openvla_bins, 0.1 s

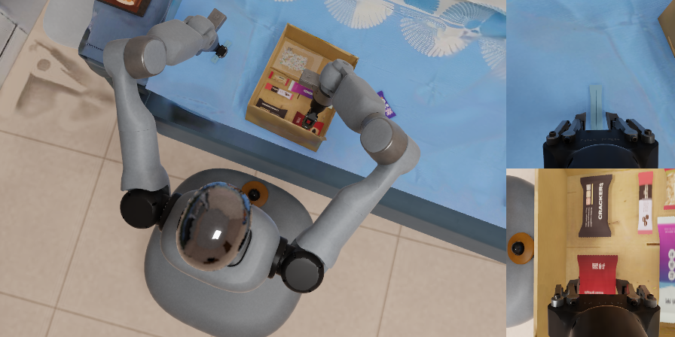R 173 -147 1780, -21 38 90, 40 -81 43, 56. L -112 -398 1833, 16 -3 99, 80 60 -11, 32. Camera 1737, 0 -19 -98

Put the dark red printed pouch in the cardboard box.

128 128 128 128 128 129 172 128 128 128 128 128 128 67
